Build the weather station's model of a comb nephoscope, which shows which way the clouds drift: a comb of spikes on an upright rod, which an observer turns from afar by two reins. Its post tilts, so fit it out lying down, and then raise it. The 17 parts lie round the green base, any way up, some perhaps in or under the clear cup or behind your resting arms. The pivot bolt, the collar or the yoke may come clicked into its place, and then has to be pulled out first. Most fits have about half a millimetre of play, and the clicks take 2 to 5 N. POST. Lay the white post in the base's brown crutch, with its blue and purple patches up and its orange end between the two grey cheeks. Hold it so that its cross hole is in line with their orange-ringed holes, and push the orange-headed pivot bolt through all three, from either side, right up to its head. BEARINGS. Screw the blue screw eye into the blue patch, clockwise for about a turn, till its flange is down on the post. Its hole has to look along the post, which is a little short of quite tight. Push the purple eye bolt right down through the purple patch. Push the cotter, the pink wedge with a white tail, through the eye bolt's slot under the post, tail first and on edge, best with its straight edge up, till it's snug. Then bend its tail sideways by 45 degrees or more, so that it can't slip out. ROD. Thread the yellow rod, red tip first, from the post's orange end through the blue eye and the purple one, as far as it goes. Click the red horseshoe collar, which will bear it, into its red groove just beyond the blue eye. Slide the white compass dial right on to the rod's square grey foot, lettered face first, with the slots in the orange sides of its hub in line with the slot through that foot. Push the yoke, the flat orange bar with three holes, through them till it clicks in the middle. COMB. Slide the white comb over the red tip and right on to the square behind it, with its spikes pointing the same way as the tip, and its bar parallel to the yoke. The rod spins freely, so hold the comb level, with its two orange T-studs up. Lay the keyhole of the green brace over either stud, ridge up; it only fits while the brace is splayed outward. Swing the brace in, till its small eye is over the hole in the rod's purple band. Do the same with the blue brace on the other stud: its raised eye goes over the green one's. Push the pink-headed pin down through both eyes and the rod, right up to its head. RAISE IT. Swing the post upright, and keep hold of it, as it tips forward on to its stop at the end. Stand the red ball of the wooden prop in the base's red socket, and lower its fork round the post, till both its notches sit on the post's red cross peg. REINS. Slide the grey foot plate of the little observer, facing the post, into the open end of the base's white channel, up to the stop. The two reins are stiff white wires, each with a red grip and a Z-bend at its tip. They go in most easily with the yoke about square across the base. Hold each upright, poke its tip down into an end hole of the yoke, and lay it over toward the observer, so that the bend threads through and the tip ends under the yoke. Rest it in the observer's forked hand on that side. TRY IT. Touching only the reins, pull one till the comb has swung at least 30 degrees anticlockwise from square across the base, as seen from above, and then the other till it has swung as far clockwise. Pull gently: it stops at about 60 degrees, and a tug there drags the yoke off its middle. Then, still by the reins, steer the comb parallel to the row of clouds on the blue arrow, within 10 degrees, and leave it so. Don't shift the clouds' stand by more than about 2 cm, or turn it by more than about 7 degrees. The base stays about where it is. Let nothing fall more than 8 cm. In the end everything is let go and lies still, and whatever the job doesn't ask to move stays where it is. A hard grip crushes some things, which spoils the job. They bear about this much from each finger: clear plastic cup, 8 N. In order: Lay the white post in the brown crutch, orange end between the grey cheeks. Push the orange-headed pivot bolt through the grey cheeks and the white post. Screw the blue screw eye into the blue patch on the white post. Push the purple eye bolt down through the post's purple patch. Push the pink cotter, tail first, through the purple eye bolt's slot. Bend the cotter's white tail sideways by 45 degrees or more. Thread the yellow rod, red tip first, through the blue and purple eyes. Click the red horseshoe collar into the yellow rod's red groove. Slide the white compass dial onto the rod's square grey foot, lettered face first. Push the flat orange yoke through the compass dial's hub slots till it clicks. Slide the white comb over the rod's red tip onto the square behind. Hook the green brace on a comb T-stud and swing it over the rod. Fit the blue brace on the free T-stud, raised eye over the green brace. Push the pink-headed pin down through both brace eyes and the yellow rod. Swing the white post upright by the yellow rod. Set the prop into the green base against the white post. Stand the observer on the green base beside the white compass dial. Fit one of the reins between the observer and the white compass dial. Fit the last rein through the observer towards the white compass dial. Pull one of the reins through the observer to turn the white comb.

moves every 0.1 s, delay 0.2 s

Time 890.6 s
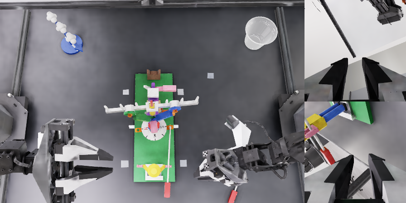C573 R525682251426564480567570475017 L480617257600507497506456589018

R524508502494501479500
R526507502494501480500
R518506503498502486500
R521507506500501485500
